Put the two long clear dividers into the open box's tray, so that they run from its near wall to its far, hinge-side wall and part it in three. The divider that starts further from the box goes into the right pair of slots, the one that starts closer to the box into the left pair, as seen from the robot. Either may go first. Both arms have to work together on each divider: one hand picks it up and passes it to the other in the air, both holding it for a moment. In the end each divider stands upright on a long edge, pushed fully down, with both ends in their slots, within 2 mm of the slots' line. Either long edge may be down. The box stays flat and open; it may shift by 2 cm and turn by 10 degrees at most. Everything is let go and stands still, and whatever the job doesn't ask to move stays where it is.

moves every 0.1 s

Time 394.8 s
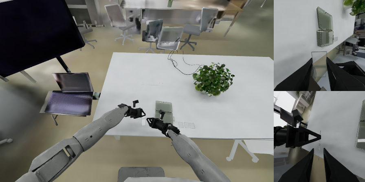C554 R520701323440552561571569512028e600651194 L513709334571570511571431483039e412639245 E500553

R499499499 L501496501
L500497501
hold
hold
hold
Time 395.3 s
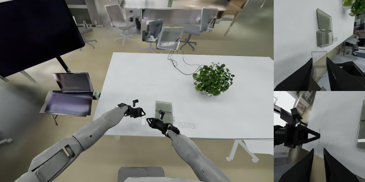C554 R520701323440551561571569512028e600651194 L513708335571570511571431483039e412639245 E500553

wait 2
R494504500498500500500
R490508500498501500500
R489508500498502501500
R490506500
R493504502499501500490
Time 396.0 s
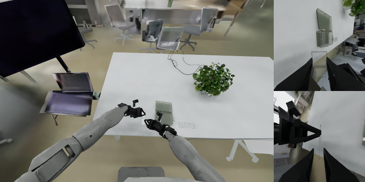C554 R516704321440553560570570509026e597652194 L513708335571570511571431483039e412639245 E500553

R495504503499500500490
R496504504500500500494
R495503505
R494502504
R496501503
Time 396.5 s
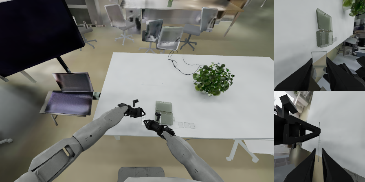C554 R514707321440553560570570508018e595653195 L513708335571570512571431483039e412639245 E500553

R498499503500500500482
R500498504500500500482
R501498504501500500494
R500497503
R500498503
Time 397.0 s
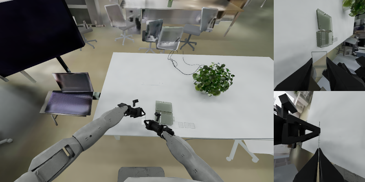C554 R513707321440553560570571509002e595653195 L512708335571570512571431483039e412639245 E500553

R500498503
R500498502
R500498501
hold
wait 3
L500499499500500500526
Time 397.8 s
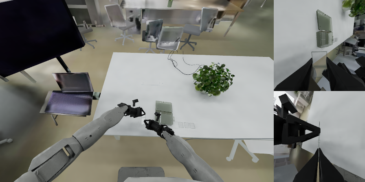C554 R513707322440553560570570509002e595653195 L512708336571570512571431483042e412639245 E500553

L501499500500500500526
L500499500500500500518
hold
hold
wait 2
R509502502499501498499 L494493499
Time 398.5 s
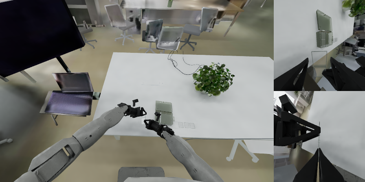C554 R513707322440553560571570509002e595653195 L513707335571569512570431483063e411638245 E500553

R519505504499501497499 L488487498
R526504505497502492499 L477482496e472482501
R533503507496503486499 L467482496e464476501
R524499506497502489499 L468486501
R521494507498502490499 L474489504503498506506
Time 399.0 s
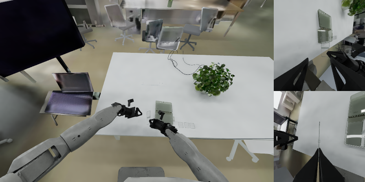C554 R525710324452565559582558502002e598652197 L501702333569571512572433483064e399632244 E500553

R531498508496503486499 L477491502505496511506
R536498509496503484499 L480489497506496511508e478483496
R536496511497503484499e501499506 L474492494506496511506e475481495
R538496512496504484499e500499507 L464494495505496513508
R536498510496504484499 L459492501506494513505
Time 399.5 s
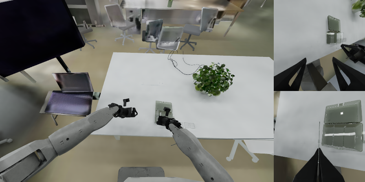C554 R544711328478581555595531491002e599652200 L489698332552582524585450483076e390626241 E500553

R533497510496503484499 L464491500507495512508
R534497510496503484499 L468492496506496512506
R532498509496504484499 L469494494505496512508
R531499509496504484499 L469494495505495511505
R524508506497502490499 L478496496504497508505
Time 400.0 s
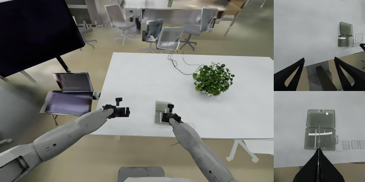C554 R560710332505587549599503485002e599652205 L474694332533587537594470486087e383620237 E500553

R514514503498501496499 L486498497502499505500
R513516500 L491498499501499503500
R511513500e508496503 L494498499501499502500
R508509500500500499499 L495498499
R508507501 L495499499501499502500
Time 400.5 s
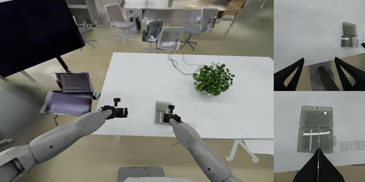C554 R564717333507587548599500484002e600652207 L470693332529588539596474487088e381619236 E500553

R505507500 L496499499
R503507499 L498499499
R503507499 L498499499
R504507499 L498499500
R505506500 L498499499
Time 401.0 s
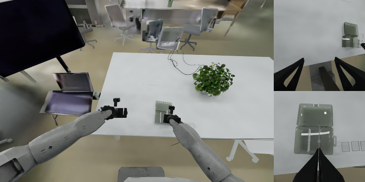C554 R565720333507587548599501484002e600652208 L469693332528588540596475487088e380619235 E500553

R504503500 L498499500
R502501500 L499499500
hold
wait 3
R504501499
R506503499
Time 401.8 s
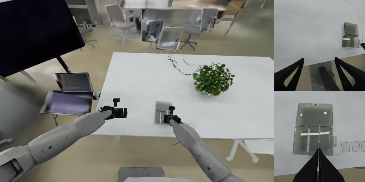C554 R566721333507587548599501484002e601651208 L469693332527588540596476487088e380619235 E500553

R507505498
R507505497
R505504497
R501504498
R498506499
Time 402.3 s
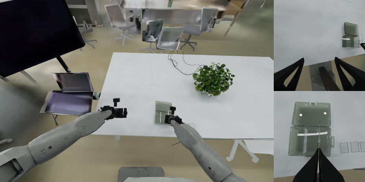C554 R568723332508587548599500484002e602651208 L469693332527588540596476487088e380619235 E500553

R496507499
R496507500
R496504501
R496501501
R497500500
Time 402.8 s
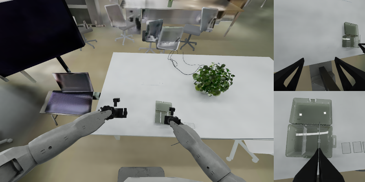C554 R568726332508587548599500484002e601651208 L469693332527588540596476487088e380619235 E500553

hold
hold
R498499500
R498499500
R498499500
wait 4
R499499500
R498500501
